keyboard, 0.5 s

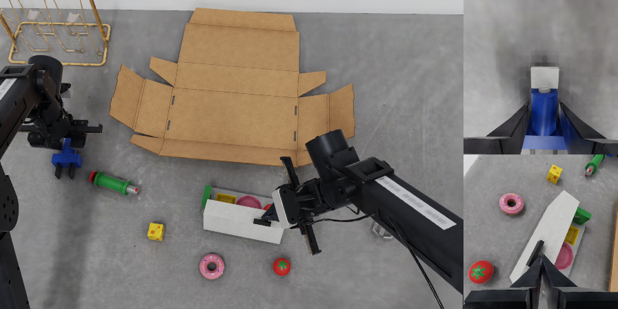R 78 768 266, -64 77 -2, -25 -18 95, 0. L -335 837 442, -2 100 3, 100 2 -1, 34. Camera 853, 1 89 45, 100 -1 0

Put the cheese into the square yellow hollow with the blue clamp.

R> d9 r30 s1 L> r1 w4 k16 x2
